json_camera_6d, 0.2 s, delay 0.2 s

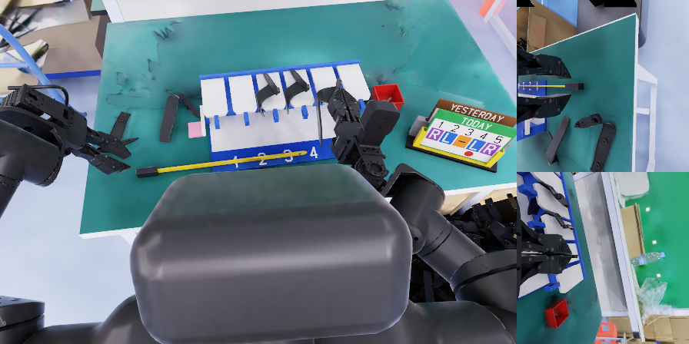R 180 -167 767, -5 -75 66, 98 8 17, 3. L -319 -26 821, 49 37 79, -15 -86 49, 30. Camera 775, 0 -50 -87
{"right": {"position": [0.180, -0.167, 0.767], "rotation": [0.182, -0.660, -0.729, 0.982, 0.083, 0.169], "gripper": 0.003}, "left": {"position": [-0.319, -0.026, 0.821], "rotation": [-0.860, 0.354, 0.366, -0.147, -0.860, 0.488], "gripper": 0.030}}

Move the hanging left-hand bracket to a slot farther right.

{"right": {"position": [0.174, -0.206, 0.787], "rotation": [0.190, -0.652, -0.734, 0.981, 0.093, 0.171], "gripper": 0.000}, "left": {"position": [-0.319, -0.026, 0.821], "rotation": [-0.860, 0.355, 0.367, -0.147, -0.860, 0.488], "gripper": 0.031}}
